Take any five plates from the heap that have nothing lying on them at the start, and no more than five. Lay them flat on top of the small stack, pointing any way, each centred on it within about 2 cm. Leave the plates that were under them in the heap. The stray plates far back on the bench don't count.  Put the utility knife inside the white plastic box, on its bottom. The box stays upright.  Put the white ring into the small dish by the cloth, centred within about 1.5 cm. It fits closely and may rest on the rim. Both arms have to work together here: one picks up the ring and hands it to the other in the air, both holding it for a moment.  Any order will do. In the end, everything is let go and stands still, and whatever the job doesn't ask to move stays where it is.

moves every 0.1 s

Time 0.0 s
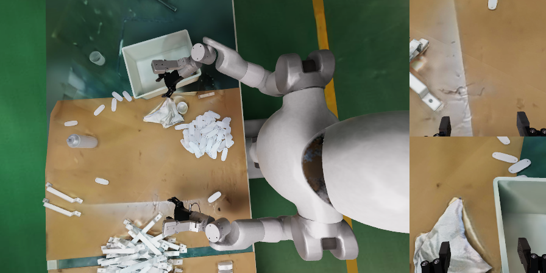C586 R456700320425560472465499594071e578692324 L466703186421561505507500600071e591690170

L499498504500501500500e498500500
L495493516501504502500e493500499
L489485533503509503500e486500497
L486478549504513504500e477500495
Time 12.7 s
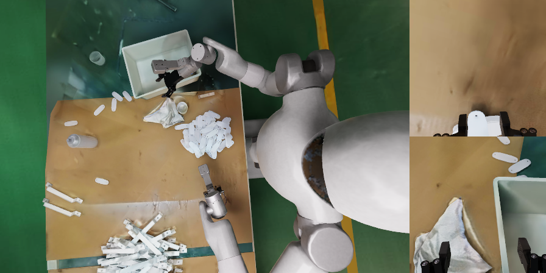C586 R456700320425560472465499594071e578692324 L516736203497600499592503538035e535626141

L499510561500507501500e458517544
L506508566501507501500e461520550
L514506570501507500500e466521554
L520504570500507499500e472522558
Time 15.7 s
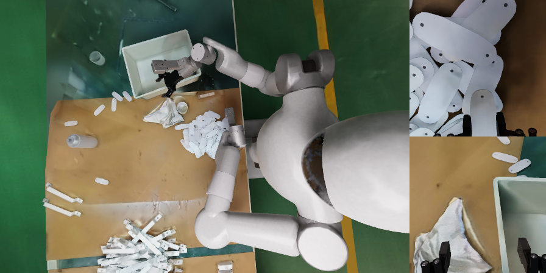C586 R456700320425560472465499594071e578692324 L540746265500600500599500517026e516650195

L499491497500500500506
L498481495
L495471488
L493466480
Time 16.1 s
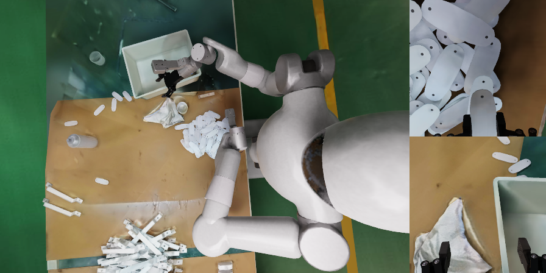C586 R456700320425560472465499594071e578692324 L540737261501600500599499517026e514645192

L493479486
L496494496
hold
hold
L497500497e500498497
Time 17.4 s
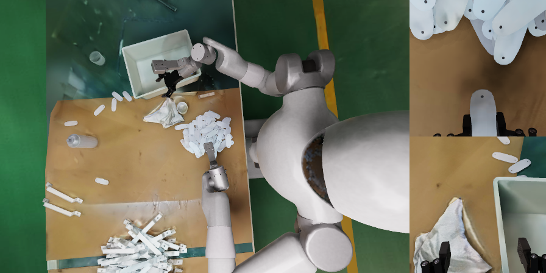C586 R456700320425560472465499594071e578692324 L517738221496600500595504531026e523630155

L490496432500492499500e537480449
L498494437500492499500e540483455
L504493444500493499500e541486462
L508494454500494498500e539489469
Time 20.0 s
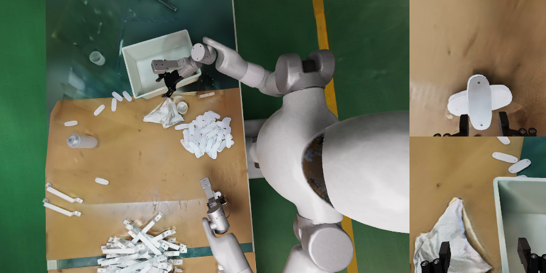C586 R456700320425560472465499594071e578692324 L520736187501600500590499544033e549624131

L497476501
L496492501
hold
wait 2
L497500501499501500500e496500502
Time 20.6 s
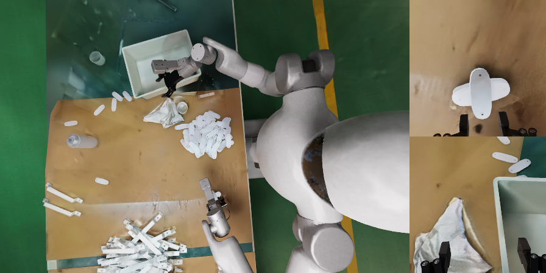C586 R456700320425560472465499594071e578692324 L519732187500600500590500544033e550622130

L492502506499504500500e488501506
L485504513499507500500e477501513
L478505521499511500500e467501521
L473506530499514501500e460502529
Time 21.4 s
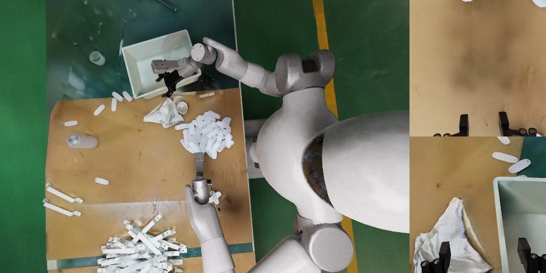C586 R456700320425560472465499594071e578692324 L502736215500600497600500507033e523624156

L487503572501519500500e467508560
L494501573501518500500e474508560
L500500571501516500500e481508558
L505499565501514500500e488507552
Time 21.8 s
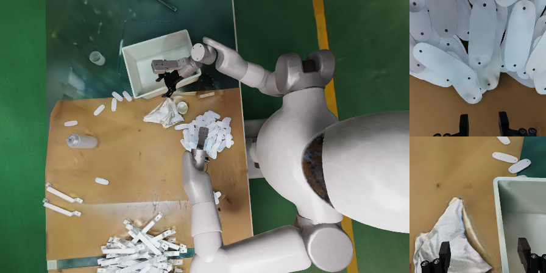C586 R456700320425560472465499594071e578692324 L500736244500600498598500483033e513627179

L509498555502512500500e493506544
L509498541502508499500e496504532
L505499524500505500500e499503520
L501500511e500502509
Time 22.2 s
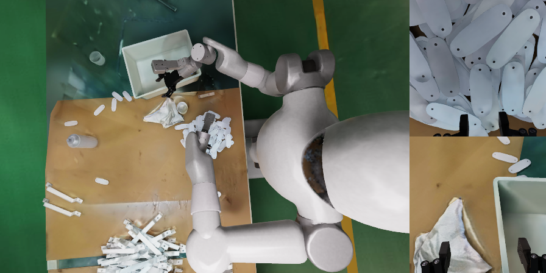C586 R456700320425560472465499594071e578692324 L503735258500600500596500472033e511629191

L501500503
hold
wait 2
L500511500
L499522500
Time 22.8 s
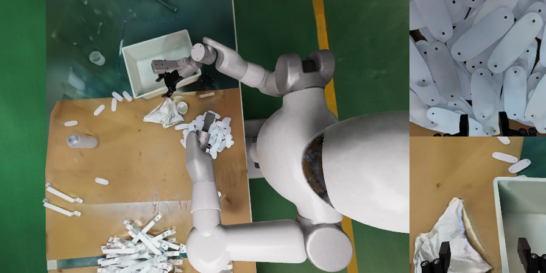C586 R456700320425560472465499594071e578692324 L503738258499600500596501472033e511630192

L501524500
L501520500
L500512500
L500507500
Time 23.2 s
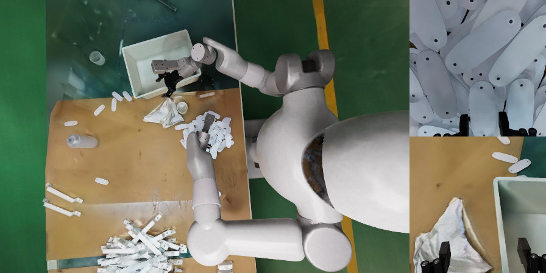C586 R456700320425560472465499594071e578692324 L503745258500600500596500472033e512635193

L500504500
L500503500
L499501500500500500489
L499501500500500500489e501505497
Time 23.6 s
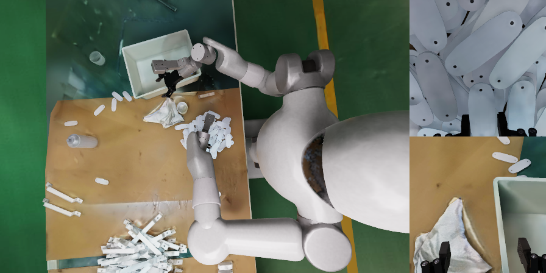C586 R456700320425560472465499594071e578692324 L503745258500600500596500472028e512636193

L499501499500500500492e501505497
L501501499501499499495
hold
hold
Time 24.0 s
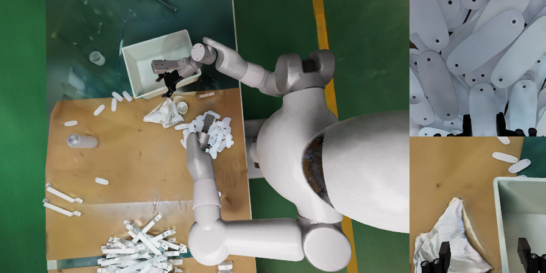C586 R456700320425560472465499594071e578692324 L503745258500600500596500472026e512636192

L501491498500500500506
L502482496
L502471487
L504466479
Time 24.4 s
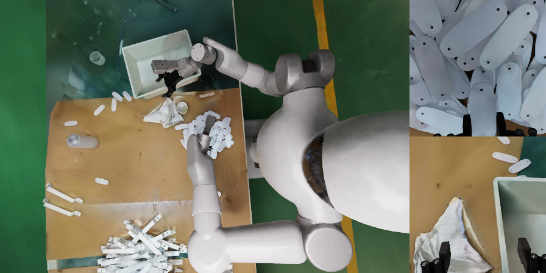C586 R456700320425560472465499594071e578692324 L504737254500600500596500472026e512632188

L500478486
L499493497
L501499500
hold
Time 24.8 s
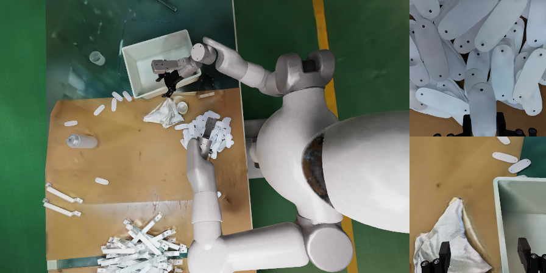C586 R456700320425560472465499594071e578692324 L504734252500600500596500472026e512628184

hold
L498500495e500499498
L495501483499496500500e502497487
L492503465498492501500e505496474
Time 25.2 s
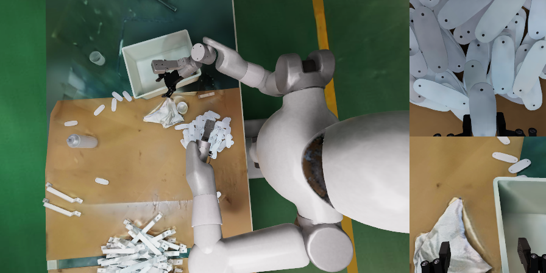C586 R456700320425560472465499594071e578692324 L503734247500600500597500476026e513628180

L492504449498489501500e510494461
L495504436499486501500e515493451
L499503429499483501500e522492445
L507502427499481500500e529492443
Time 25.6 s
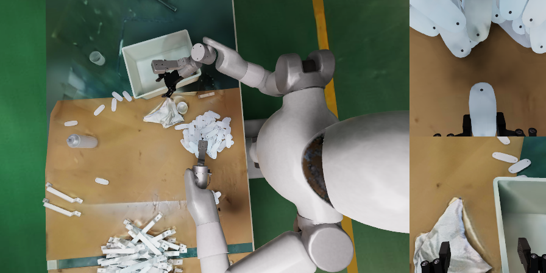C586 R456700320425560472465499594071e578692324 L502735221499600498600501498026e520625160

L514500429499481500500e536492444
L521499434500480500500e541493447
L527498442501480500500e545494452
L529497452501482499500e546495460
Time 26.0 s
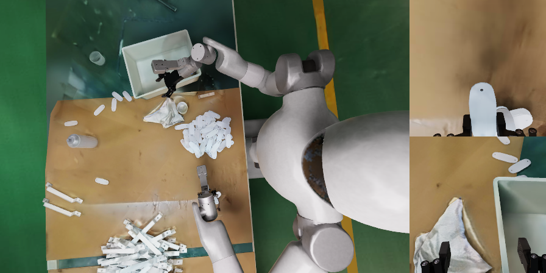C586 R456700320425560472465499594071e578692324 L511735196499600498597501526026e537622139

L529496463501484499500e543497468
L525496473501486500500e538498476
L520497482501489500500e530498483
L512498490501494500500e519499490
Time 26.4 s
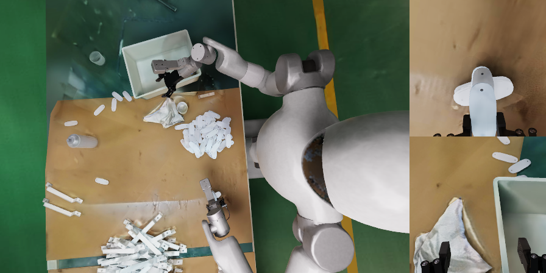C586 R456700320425560472465499594071e578692324 L520734185500600500590500543026e550622130

L505499496e508499496
hold
hold
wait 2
L500512500
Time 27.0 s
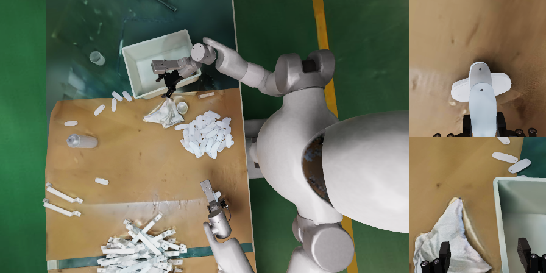C586 R456700320425560472465499594071e578692324 L520734185500600500590500544026e552622129

L500524500
L502526499
L502522499
L501514499
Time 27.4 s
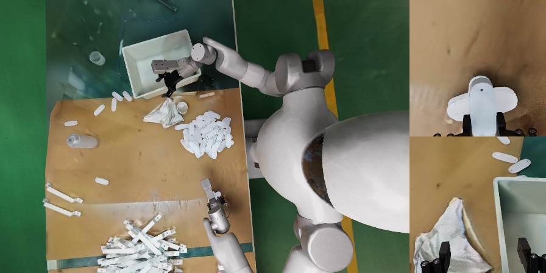C586 R456700320425560472465499594071e578692324 L521743185500600500590500544026e548626131

L500507499
L499503499500500500514
L499501499500500500507e504505498
Le505505498
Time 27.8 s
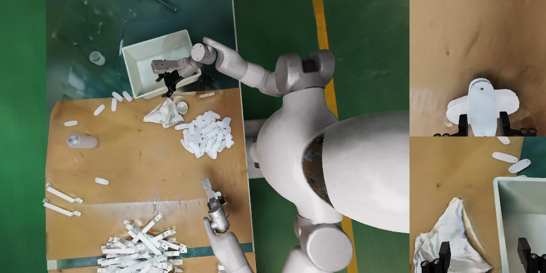C586 R456700320425560472465499594071e578692324 L521744185500600500590500544034e549627131

L500500499
L500491499
L500483499
L498472501
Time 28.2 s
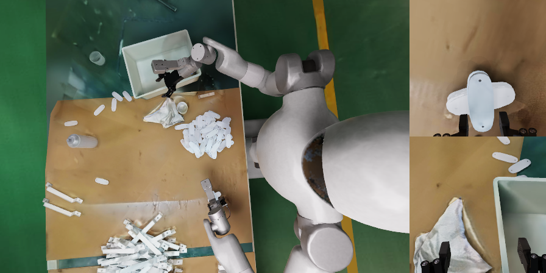C586 R456700320425560472465499594071e578692324 L521739185501600500590499544034e551625130

L498464500
L497476500
L496493500
hold
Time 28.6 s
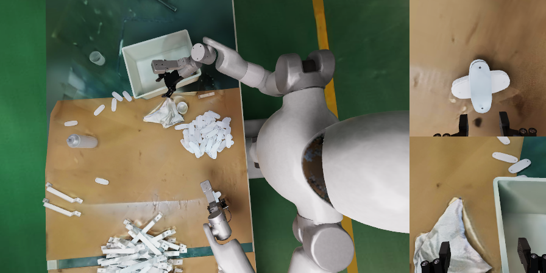C586 R456700320425560472465499594071e578692324 L521732185500600500590500544034e554622128

hold
L498500501e498501501
L494501503e493501503
L488503506499498501500e485501507
L481505510499497501500e478502511
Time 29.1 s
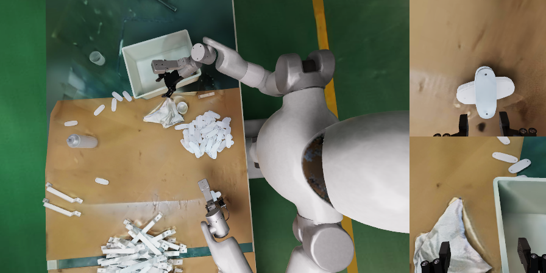C586 R456700320425560472465499594071e578692324 L517732187500600500589500546034e550622130

L477505515500498501500e473502515
L473506520500497502500e470503519
L470506525499496502500e467505523
L469506531499496502500e465506528
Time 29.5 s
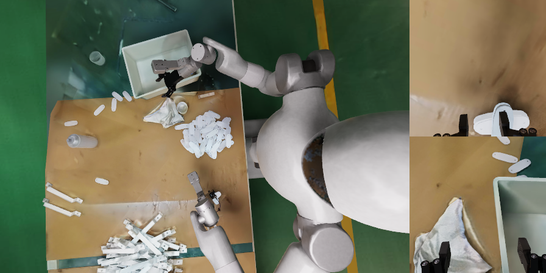C586 R456700320425560472465499594071e578692324 L506735196498600499586502551034e537624139

L469506537500496502500e465506532
L470505542500495502500e466507536
L473504547500494502500e468508539
L477503551501494502500e471509541
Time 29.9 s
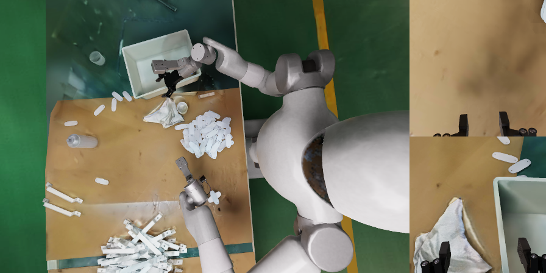C586 R456700320425560472465499594071e578692324 L495736214496600499581504559034e524627154

L482502553501494501500e474509543
L488501553500494500500e478509544
L493500553500495499500e482510543
L498499551501495499500e486509540
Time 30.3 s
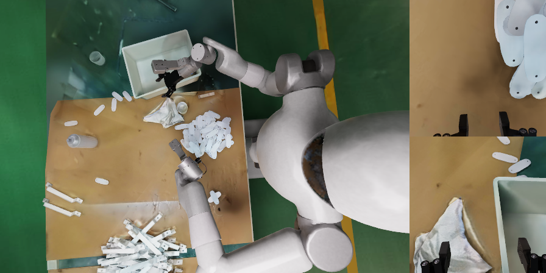C586 R456700320425560472465499594071e578692324 L491736235496600499575503566034e515630171

L502498547501495498500e490507536
L505498541501497498500e493506532
L505498533500497498500e495505526
L505498524e497504520
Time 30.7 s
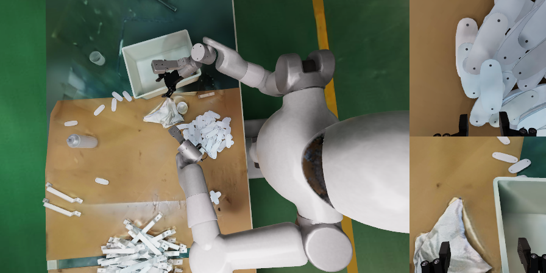C586 R456700320425560472465499594071e578692324 L493735251500600500571501570034e512632183

L502499515e499503511
L501500506e500501504
hold
hold
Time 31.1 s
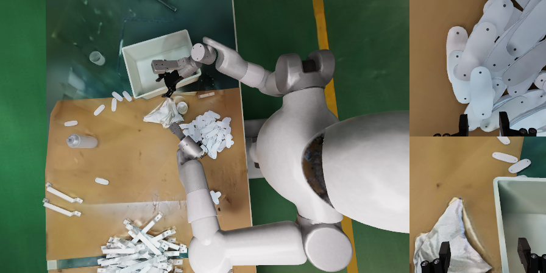C586 R456700320425560472465499594071e578692324 L494735253500600500571500570034e512633186

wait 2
L500511500
L500522500500499500500
L502524500
L502520500e504520501
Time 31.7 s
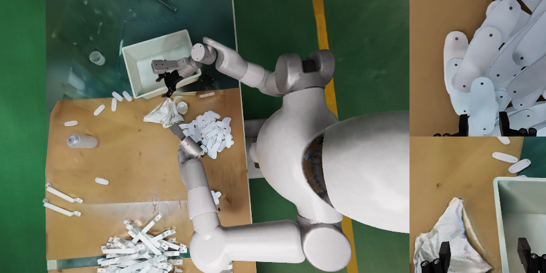C586 R456700320425560472465499594071e578692324 L493743253499600500571501570034e513638187

L501512500e504516498
L502507500
L499503500
hold
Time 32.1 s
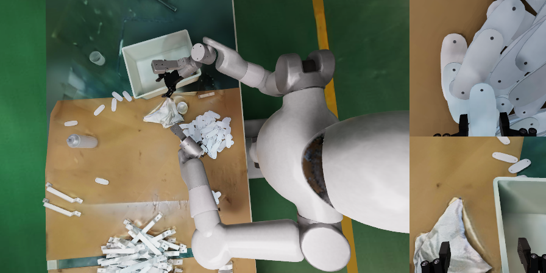C586 R456700320425560472465499594071e578692324 L494745253500600500571501571034e514641187

L500501500500500500488
L500501500500500500488
L500500500500500500492
L500500500501500500495
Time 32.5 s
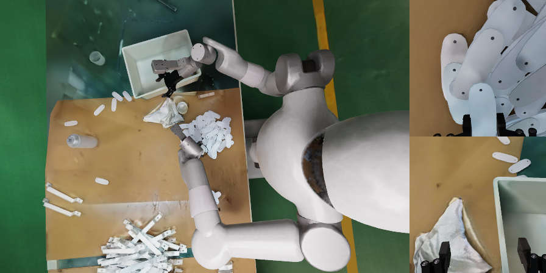C586 R456700320425560472465499594071e578692324 L494745253500600500571501571026e514641187

L500500500501500500495
L501500500500500499495
L502491498500500499505
L502481497
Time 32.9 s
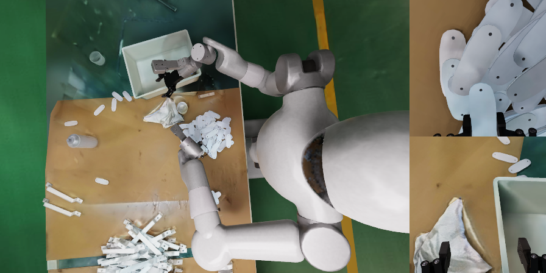C586 R456700320425560472465499594071e578692324 L494743253501600500570500571026e514640185

L503471488
L506466480
L502478486e502488480
L499493496
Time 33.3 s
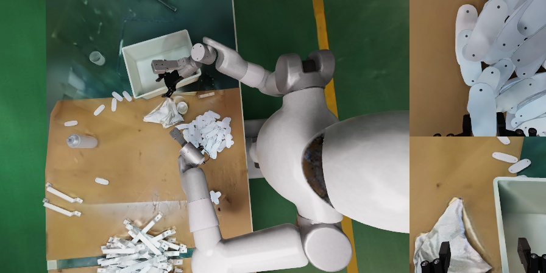C586 R456700320425560472465499594071e578692324 L496733247500600500570500571026e514634178

hold
hold
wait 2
L499500497e500499498
L497501490500501502500e502498492
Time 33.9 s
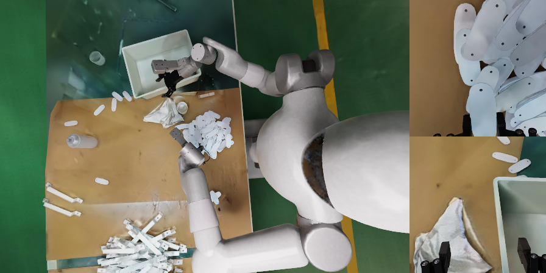C586 R456700320425560472465499594071e578692324 L496734247500600500571500571026e514634177

L494502479499503503500e504495485
L493503469499503503500e506493478
L493503460499504503500e509491471
L496503453499505503500e512489466
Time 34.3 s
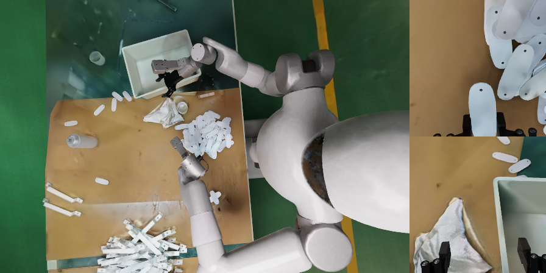C586 R456700320425560472465499594071e578692324 L493735233495600500575504566026e517631167

L501502449499505502500e516488462
L507501446499506501500e520487461
L512500445499507500500e524487460
L519499447499506499500e528488461
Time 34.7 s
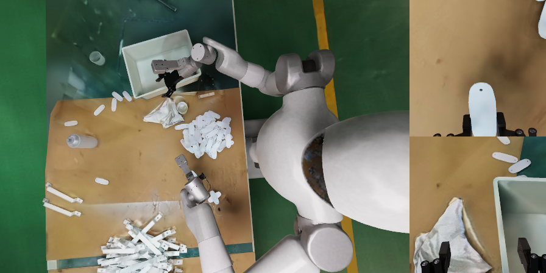C586 R456700320425560472465499594071e578692324 L496735211493600499582506558026e526626151

L524498451499506499500e530489463
L529498455499506498500e533489466
L532497461500505497500e533491470
L533496467500505497500e534492473
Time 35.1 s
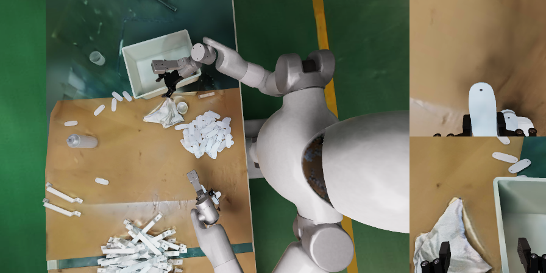C586 R456700320425560472465499594071e578692324 L508735194495600499587505549026e539622137

L532496473500504497500e532494478
L529496480501504497500e528496482
L524497485501503497500e524497486
L518497490e517498491
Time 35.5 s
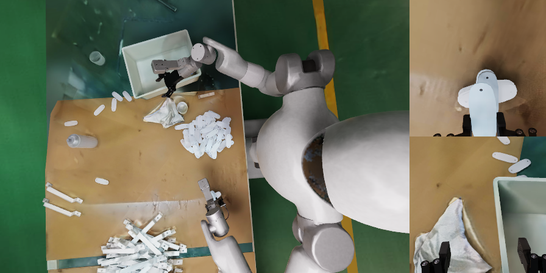C586 R456700320425560472465499594071e578692324 L519733186499600500590501545026e549621130

L510498495500501499500e510499495
L504499498e504500498
hold
hold
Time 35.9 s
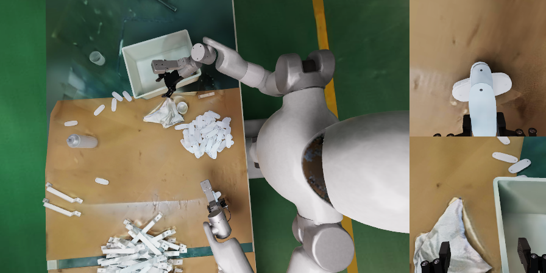C586 R456700320425560472465499594071e578692324 L520733185500600500590501544026e551621129

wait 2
L500512500
L500524500
L501525499
L502522499
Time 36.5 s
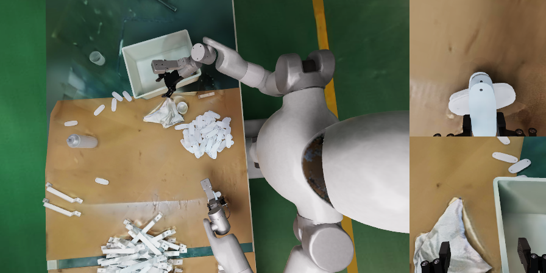C586 R456700320425560472465499594071e578692324 L520741185500600500590500544026e549624131

L500513499
L500507499
L499503499500500500514e504507498
L499501499500500500505e505506498
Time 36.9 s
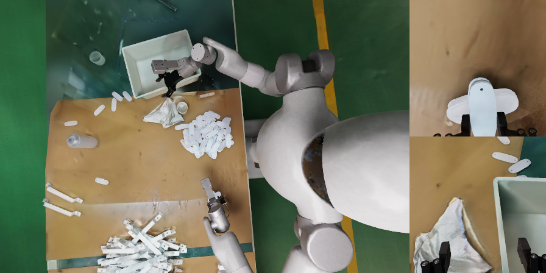C586 R456700320425560472465499594071e578692324 L521743185500600500590500543031e548626131

hold
L499499500
L499491499
L499483499
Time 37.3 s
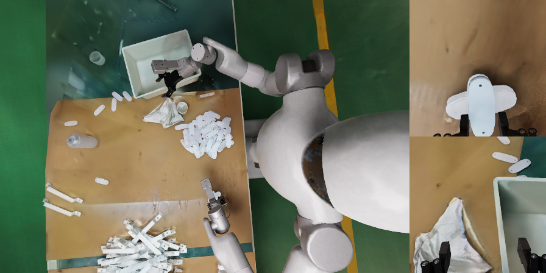C586 R456700320425560472465499594071e578692324 L521741185500600500590500544032e550626130

L498471500
L498464501
L496477501
L497492501
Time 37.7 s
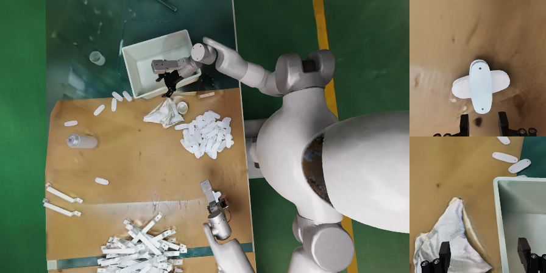C586 R456700320425560472465499594071e578692324 L521731185500600500590500544032e554621128

hold
hold
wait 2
L497500502500501500500e496500502
L494501509500505500500e487500506
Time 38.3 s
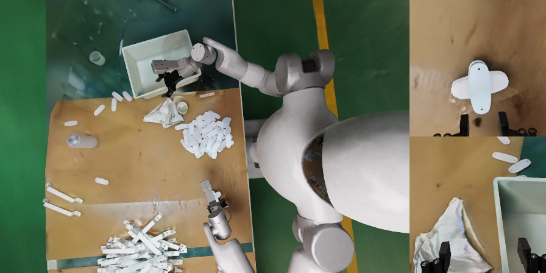C586 R456700320425560472465499594071e578692324 L520731186500600500591500542032e552621129

L488503518500510500500e475500513
L485504528500515501500e464501520
L483505537499520501500e457502528
L484506547499523500500e452503537
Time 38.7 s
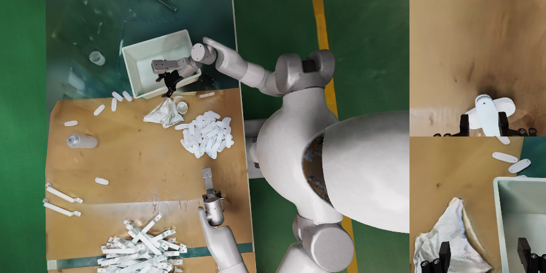C586 R456700320425560472465499594071e578692324 L514732199499600499598501519032e538622139

L487506556500525500500e451504545
L492506562500527500500e454504552
L499506566500528499500e458505558
L506505569500528499500e464506561
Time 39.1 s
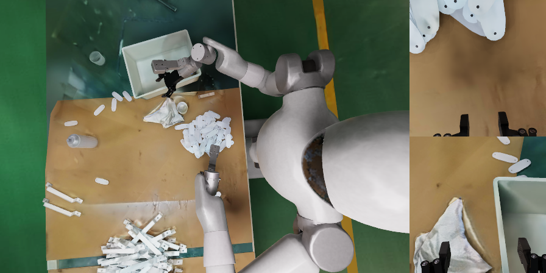C586 R456700320425560472465499594071e578692324 L512735224500600499598500480032e520623160

L512504568500527500500e472506562
L517503564501525500500e480506559
L519501556501522499500e487505553
L519501546500518500500e492505545
